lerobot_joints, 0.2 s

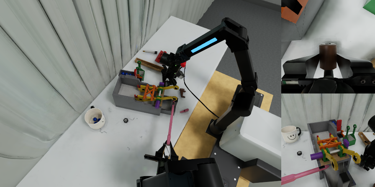R joints 10 124 74 -27 -8 140, 404 -137 25, 15 21 -97, 80 -60 -1, 38. L joints 37 108 38 -73 69 -38, 204 212 167, 35 -91 -23, -92 -37 8, 14. Camera 192 420 874, 30 -42 -86, -83 -56 -1
{"right_j1.pos": 10.1, "right_j2.pos": 124.4, "right_j3.pos": 73.7, "right_j4.pos": -26.8, "right_j5.pos": -8.1, "right_j6.pos": 139.7, "right_grip.pos": 45, "left_j1.pos": 37.3, "left_j2.pos": 108.1, "left_j3.pos": 37.8, "left_j4.pos": -72.8, "left_j5.pos": 68.6, "left_j6.pos": -37.9, "left_grip.pos": 17}

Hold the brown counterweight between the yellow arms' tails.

{"right_j1.pos": 10.2, "right_j2.pos": 123.3, "right_j3.pos": 74.2, "right_j4.pos": -28.5, "right_j5.pos": -8.1, "right_j6.pos": 139.8, "right_grip.pos": 0, "left_j1.pos": 37.3, "left_j2.pos": 108.1, "left_j3.pos": 37.8, "left_j4.pos": -72.8, "left_j5.pos": 68.6, "left_j6.pos": -37.9, "left_grip.pos": 0}
